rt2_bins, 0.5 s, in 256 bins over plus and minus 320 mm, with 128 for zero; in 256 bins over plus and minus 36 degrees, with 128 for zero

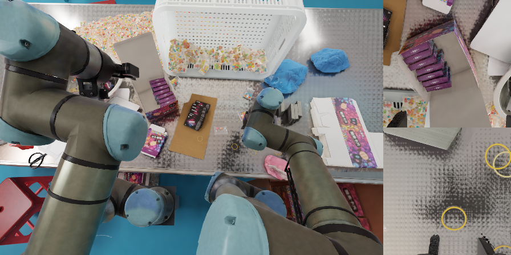R 328 -197 61, 0 0 -100, -100 8 0, 37. L 372 269 417, 46 1 -89, -2 100 0, 88. Camera 34 38 852, 37 2 -93, 1 -100 -2

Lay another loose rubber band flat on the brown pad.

0 128 125 126 128 128 128 147 128 128 128 128 128 128 0
